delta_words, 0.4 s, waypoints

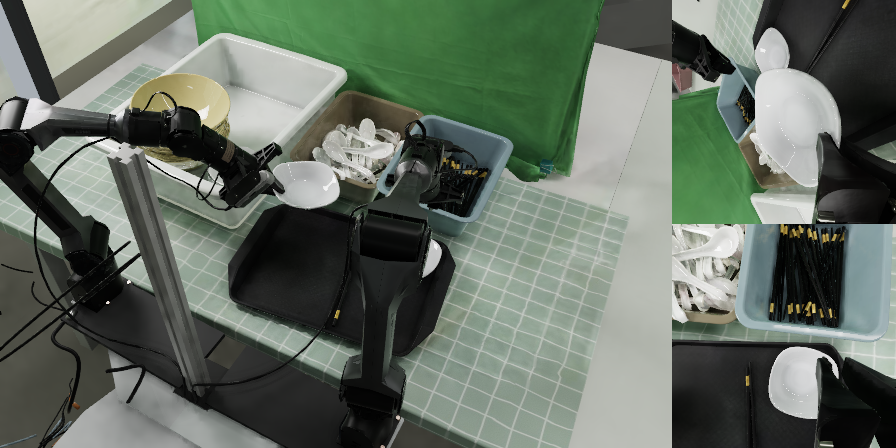R 175 858 872, 15 89 42, 94 0 -33, 21. L -110 809 853, 63 76 18, -73 65 -20, 3. Camera 1009, 0 73 69, 100 0 0

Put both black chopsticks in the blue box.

R left 106 down 51 near 95 tipnear 7 ccw 1 tipleft 2 open 1 L left 136 up 6 away 106 tipnear 2 ccw 22 tipleft 4 close 3
